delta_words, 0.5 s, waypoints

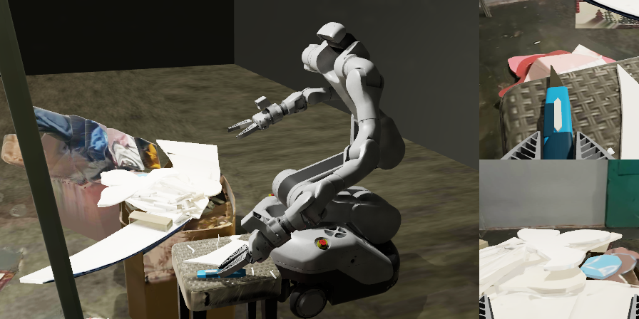R -25 629 2065, -88 37 -31, -33 2 95, 119. L -51 828 1271, -77 64 1, 1 0 100, 27. Camera 854, 0 34 94, 100 0 0

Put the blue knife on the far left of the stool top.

L left 1 down 3 tipaway 0 open 16
